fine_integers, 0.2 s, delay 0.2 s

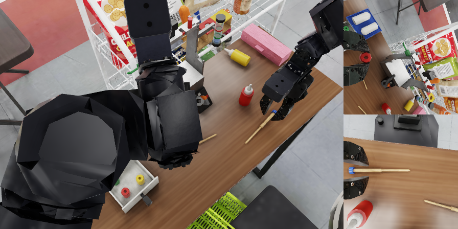R 307 -156 55, -1 17 -99, 100 8 0, 23. L 409 151 328, 49 -30 -82, -52 -85 0, 21. Camera 178 310 774, 38 -31 -87, -65 -76 -1
30680,-15565,5532,-20462,-22112,-1799,2251,40851,15130,32837,27414,-7777,8669,2084

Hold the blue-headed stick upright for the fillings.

30534,-15160,3055,-20478,-22088,-1762,2230,40837,15125,32835,27413,-7785,8676,0
